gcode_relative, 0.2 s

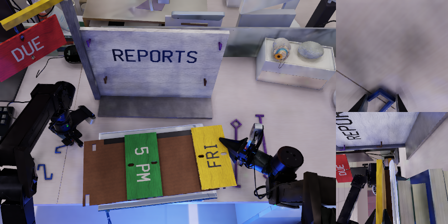R 331 -224 124, 62 78 -7, -6 -4 -100, 5. L 427 263 13, -8 9 -99, -75 -66 0, 27. Camera 6 -6 899, 49 -7 -87, -10 -99 3

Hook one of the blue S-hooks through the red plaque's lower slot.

T1 G91 G1 X-0.1 Y0.5 Z22.3 A1.0 B-0.6 C-0.2 S0.0
T2 G91 G1 X-0.7 Y0.0 Z10.2 A0.0 B0.2 C-0.1 S18.3
